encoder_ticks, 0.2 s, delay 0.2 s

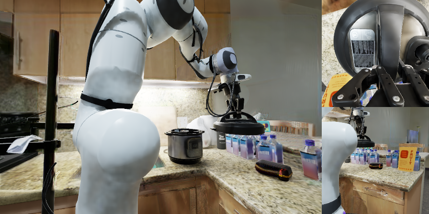R joints 2 9 1 -97 -5 113 45, 645 19 304, 13 -9 -99, 64 77 1, 30. Camera -77 -273 334, 61 79 3, 79 -61 -2
2070,2147,2062,948,1996,3332,2562,30

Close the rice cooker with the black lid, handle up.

2270,2269,2075,1130,1960,3250,2729,0
